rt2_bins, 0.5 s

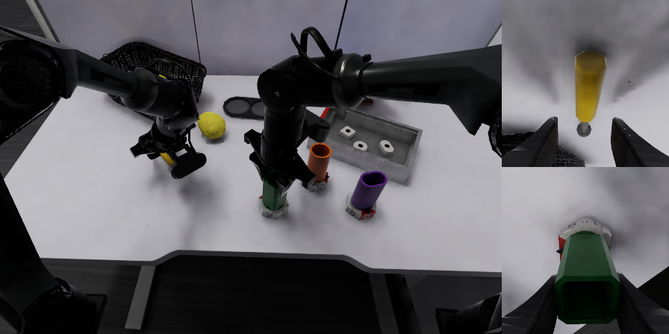R 235 -11 92, 0 1 -100, -69 -72 -1, 39. L 370 252 33, 42 40 -82, -67 74 2, 39. Camera -93 16 536, 63 4 -77, 5 -100 -1

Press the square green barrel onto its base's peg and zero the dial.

0 128 128 128 128 128 128 255 131 131 120 128 128 128 159
